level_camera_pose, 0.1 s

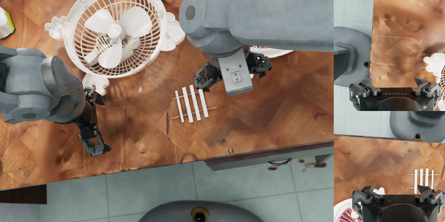R -35 754 255, 0 100 0, -98 0 -20, 101. L -312 747 177, 0 100 0, -20 0 98, 101. Camera 868, -22 94 26, 97 23 0
R491689314500600500402500480101 L422687294500600500480500598101

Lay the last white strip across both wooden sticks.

R494686314500600500402500480101 L422687294500600500480500598102
